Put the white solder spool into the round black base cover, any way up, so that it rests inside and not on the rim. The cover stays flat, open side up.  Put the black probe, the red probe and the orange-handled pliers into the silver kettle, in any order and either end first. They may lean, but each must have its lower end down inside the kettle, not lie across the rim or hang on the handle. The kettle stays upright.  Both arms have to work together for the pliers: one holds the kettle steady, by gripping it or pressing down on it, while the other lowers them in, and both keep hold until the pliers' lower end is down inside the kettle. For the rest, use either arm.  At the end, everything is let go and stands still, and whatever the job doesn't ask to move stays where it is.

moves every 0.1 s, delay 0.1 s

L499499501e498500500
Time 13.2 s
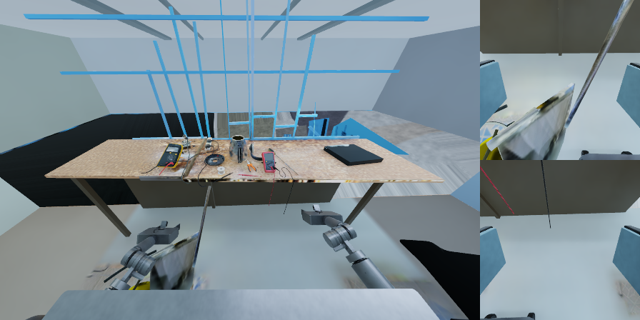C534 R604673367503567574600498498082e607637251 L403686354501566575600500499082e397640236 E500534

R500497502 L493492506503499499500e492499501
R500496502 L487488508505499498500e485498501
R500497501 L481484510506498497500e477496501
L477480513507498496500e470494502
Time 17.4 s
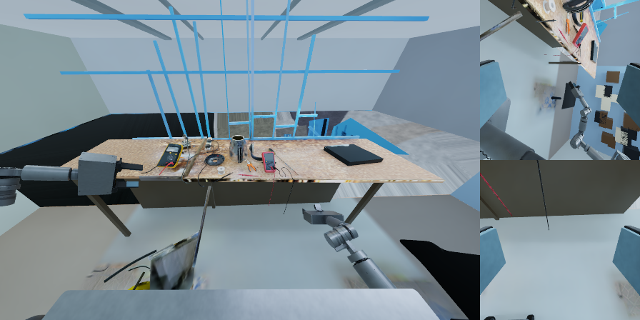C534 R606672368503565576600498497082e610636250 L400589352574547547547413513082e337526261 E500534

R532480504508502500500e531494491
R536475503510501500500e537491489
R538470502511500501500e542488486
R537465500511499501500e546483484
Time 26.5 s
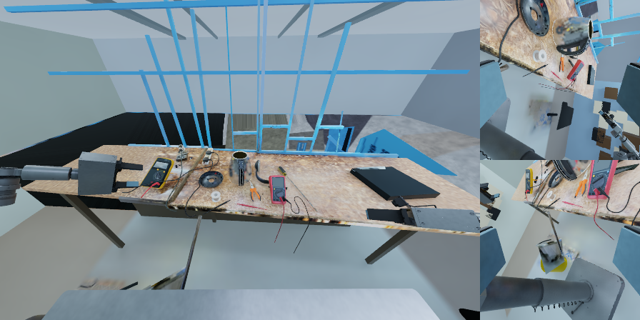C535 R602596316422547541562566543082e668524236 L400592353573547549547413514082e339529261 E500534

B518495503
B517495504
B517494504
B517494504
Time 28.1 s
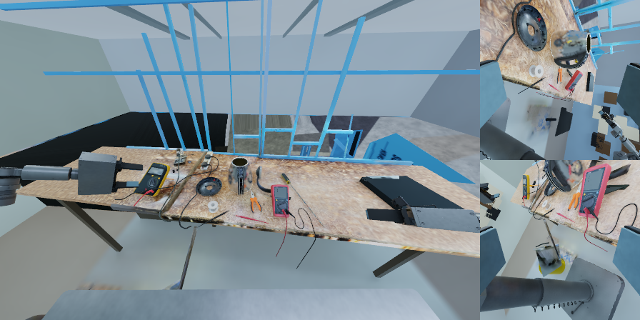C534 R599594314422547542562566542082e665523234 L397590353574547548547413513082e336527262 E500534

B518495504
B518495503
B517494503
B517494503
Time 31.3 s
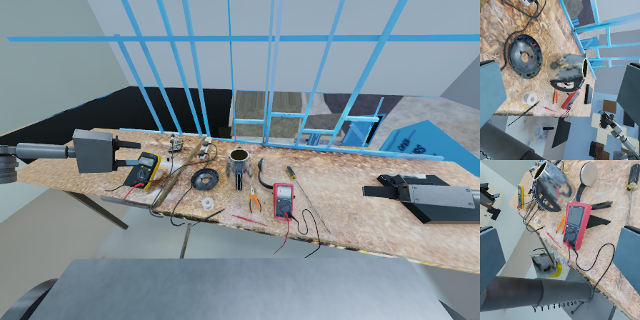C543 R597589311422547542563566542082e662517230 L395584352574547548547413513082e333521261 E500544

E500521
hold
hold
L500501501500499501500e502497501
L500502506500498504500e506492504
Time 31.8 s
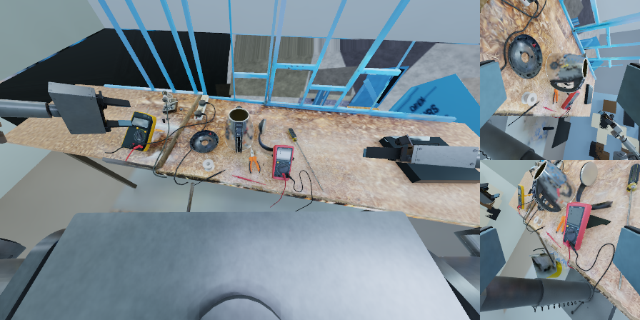C558 R600587313422547543563566542082e666515232 L399582354574547548547413513082e337519263 E500558

L501504512500498508500e511487509
L503507517500497512500e518480515
L506510520500496516500e525476520
L512514521500497519500e532475524
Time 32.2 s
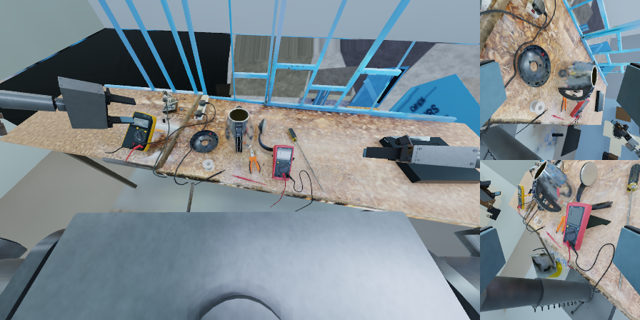C558 R600587313422547543563566542082e666515232 L400583359567554550556418514082e341514266 E500558

L519518521500498519500e539476530
L527523519500500521500e546479535
L535530514500502522500e552484537
L543536509500503521500e558490539
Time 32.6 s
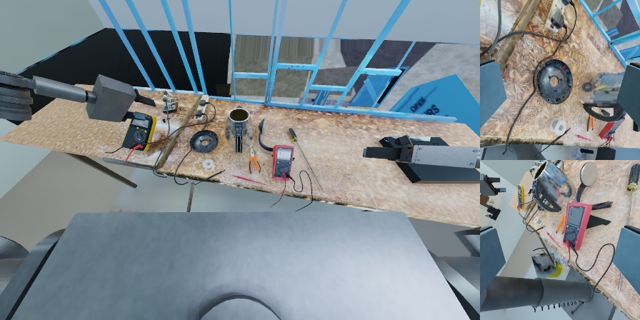C558 R600587313422547543563566542082e666515232 L409591369544572553579441516082e361504280 E500558

L549543499499505521500e562498538
L553548489498507521500e564505536
L554550479497508519500e564511532
L554552471497509517500e564517527
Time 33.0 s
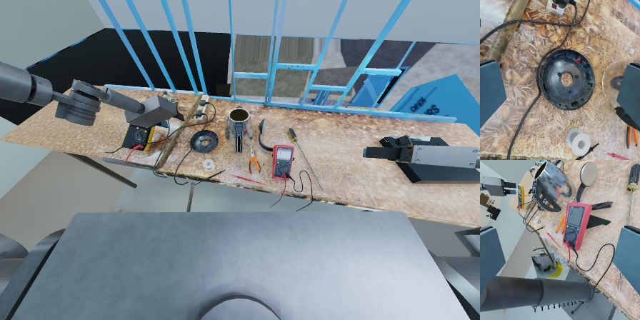C558 R601587313422547543563566542082e666515232 L430608369523583550594468509082e386503296 E500558

L550551463498510515500e560521522
L545548457498510514500e556523516
L539543455497509512500e550524512
L532536457497509510500e542522507
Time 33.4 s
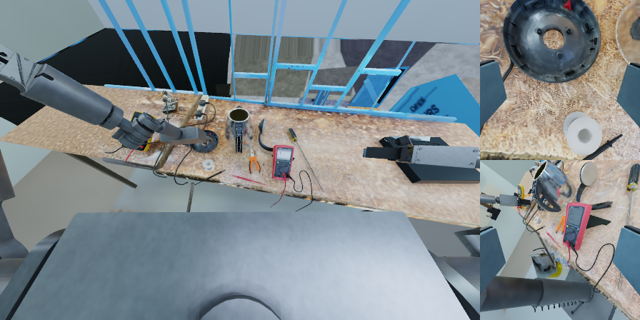C558 R601587313423547543563566542082e666515232 L451629354511588546599489497082e410512304 E500558

L525529461498508509500e535520504
L516520470498506506500e525514501
L508512481498503503500e515508500
L501505493e506503500
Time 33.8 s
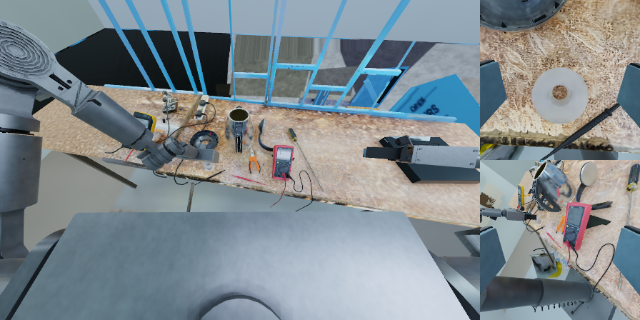C558 R601587313422547543563566542082e666515232 L461639340507590542599498487082e423519306 E500558

L499502499
L498501500
L498500499
L498500499
L498501500
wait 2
L498506499501500501493
L497511500501500501493
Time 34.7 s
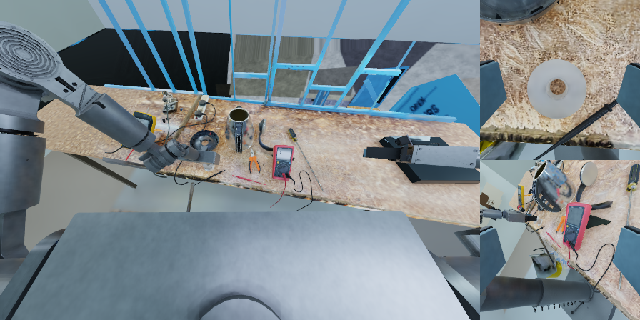C558 R601587313422547543563566542082e666515232 L461640339506590542599499487080e425520307 E500558

L498514499
L498511499
L499511499e493514507
L499513500e493517508
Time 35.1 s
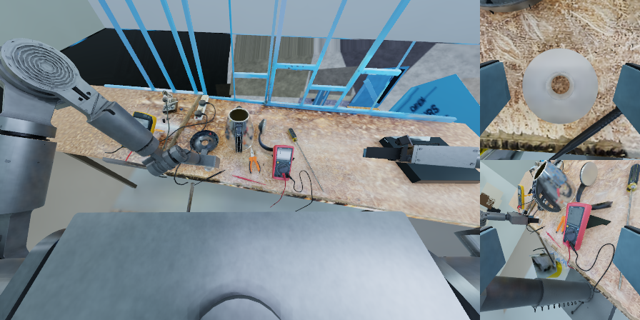C558 R601587313422547543563566542082e666515232 L461645338505591542599500486076e425524308 E500558

L500512499
L500508499
L500505500
L500503500
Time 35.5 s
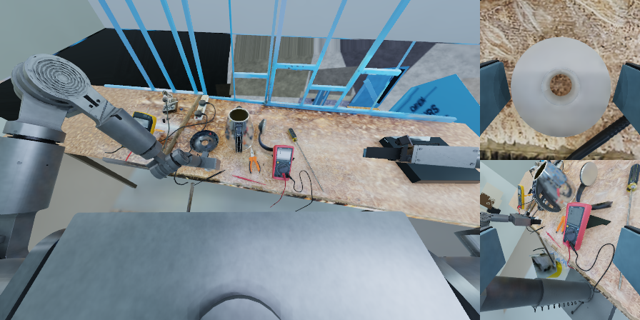C558 R601587313422547543563566542082e666515232 L460649338505591542599500486076e423530311 E500558

L500502500
L500501500500500500466e494505502
L500501500500500500466e494504502
L500501499500500500481
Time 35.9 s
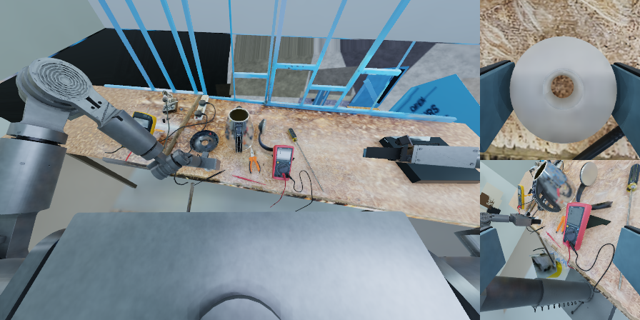C558 R601587313422547543563566542082e666515232 L460650338505590542599501486056e422531311 E500558

L499500500500500500490
L500500500500500500491
L500500500500500500491
L500494500
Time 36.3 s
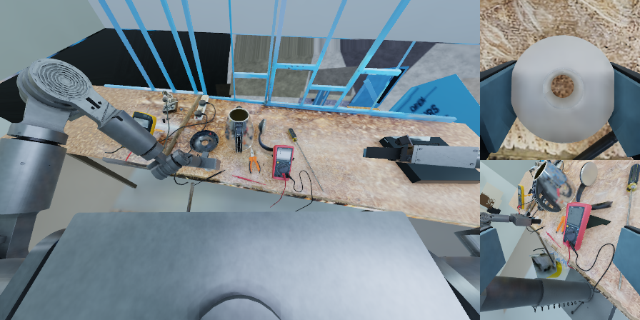C558 R601587313422547543563566542082e666515232 L460650338505590543599501487052e422531311 E500558

L500488500
L500486500
L500485501
L501488501
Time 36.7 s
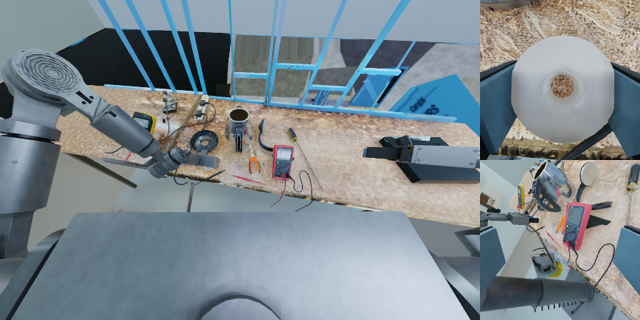C558 R601587313422547543563566542082e666515232 L460646338505590543599501487052e421527310 E500558

L501488501
L500487500e494491497
L500485500e493490497
L501486499
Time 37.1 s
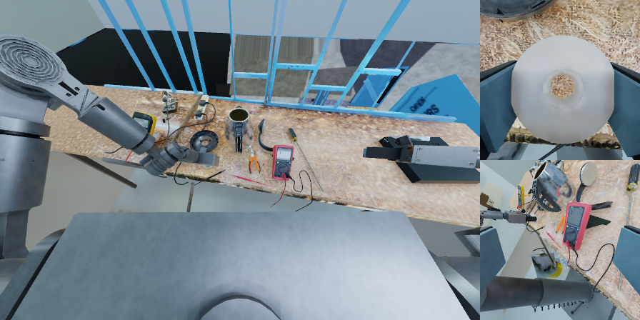C558 R601587313422547543563566542082e666515232 L460641338505591542599501487052e421523309 E500558

L501489501
L500494501
hold
hold
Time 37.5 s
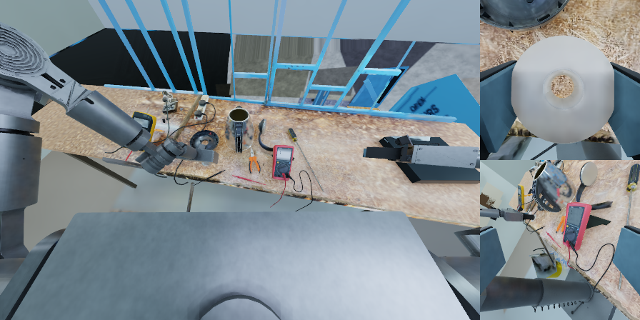C558 R601587313422547543563566542082e666515232 L460637339505590543599501487052e420519307 E500558

hold
L502500502e500501500
L506499507501502500490e498504502
L511497513502503499490e493508505
L515496518503503497490e489513507
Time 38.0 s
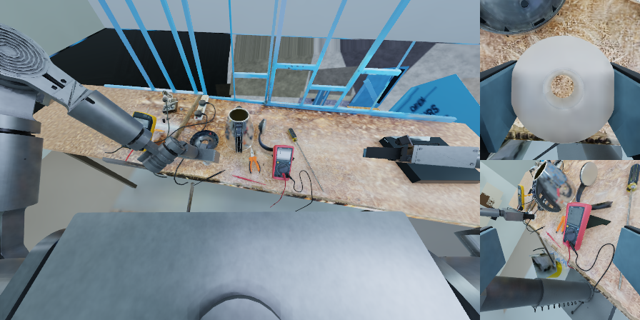C558 R601587313422547543563566542082e666515232 L462636340506590543599501484052e419521308 E500558

L517495524503503497490e487516508
L516493528503503498490e485520509
L512493531503502498490e483523509
L506495533502501498490e481525509
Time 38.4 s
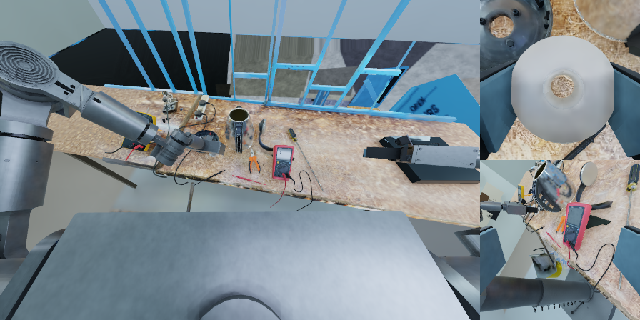C558 R601587313422547543563566542082e666515232 L468633352511587547598499479052e414528311 E500558

L499496533e480527508
L491498533501498500490e480529506
L485502531500497500490e481529505
L479506527497497501490e481528503
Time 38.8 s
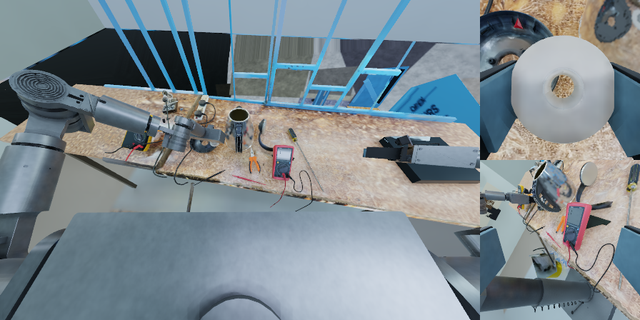C558 R600587313422547543563566542082e666515232 L467632366511586550598499480052e406539314 E500558

L474508524496496501490e481527502
L473510519496496501490e483524500
L473512514496497501490e485521499
L476511509496498500490e487518499
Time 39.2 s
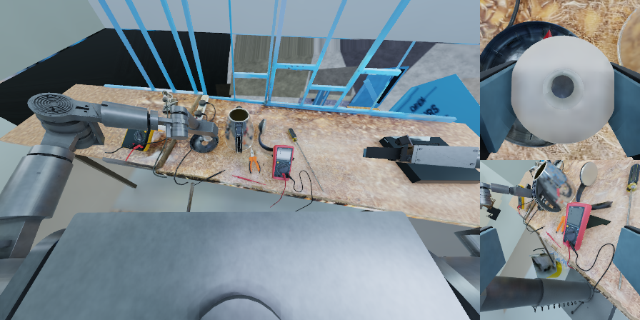C558 R600587313422547543563566542082e666515232 L456635376507589546599500484051e398550315 E500558

L481508506496498500490e490513499
L489505503e496508499
L496502501e499503500
hold
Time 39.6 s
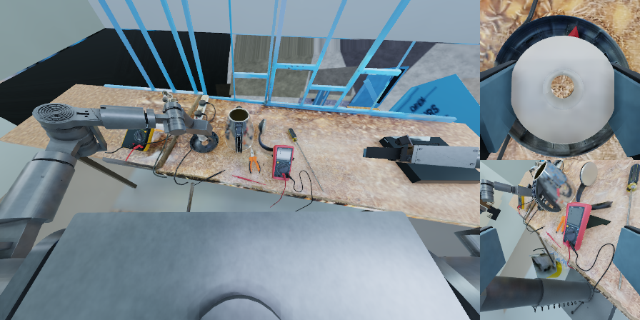C558 R602587316423547543563566542082e667516234 L451638382506591542599500486051e396555317 E500558

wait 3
L500506499
L500512499
L500515499500500501490
L500511499
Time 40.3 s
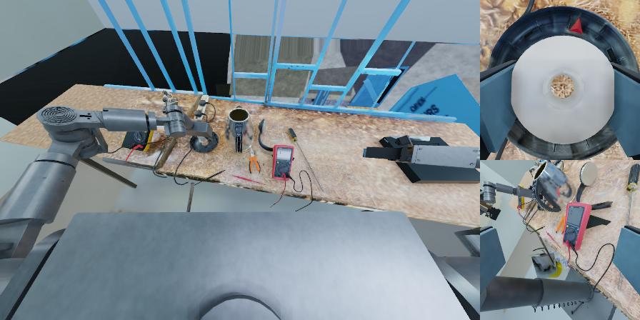C558 R602587316423547543563566542082e667516234 L450642381505591542599501486051e396557317 E500558

L500510499
L500513500
L499512500
L500508500
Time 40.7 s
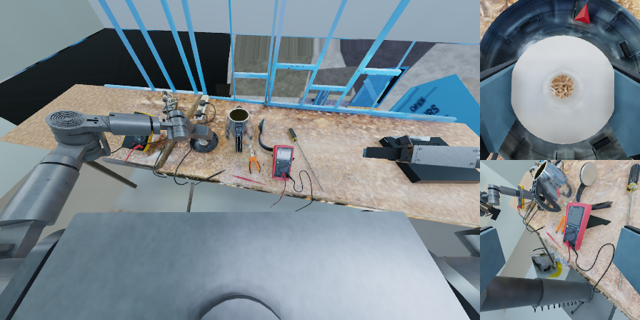C558 R602587316423547543563566542082e667516234 L450646381505591542599501487051e397560317 E500558

L500506500
L500504499500500500519
L500501499500500500519
L500500500500500500509
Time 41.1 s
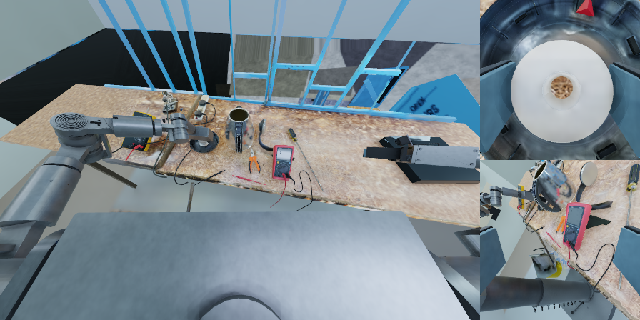C558 R602587316423547543563566542082e667516234 L450649382505591542599501487065e397562317 E500558

hold
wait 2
L500494500
L500488500
L500486501
